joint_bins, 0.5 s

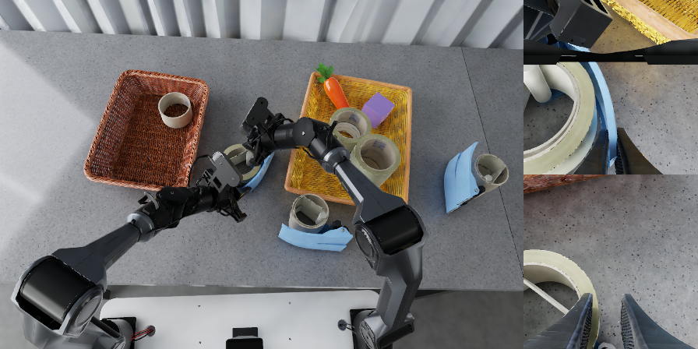R joints 22 117 -89 37 41 -63, 442 -21 62, 32 57 -75, 88 -48 1, 20. L joints -33 100 -50 -94 21 105, 321 -5 43, 42 -65 -63, -83 -56 3, 5. Camera -2 -1 868, 40 -5 -92, -4 -100 4

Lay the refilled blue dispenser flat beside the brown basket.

120 109 127 120 149 136 49 128 128 128 128 128 128 0
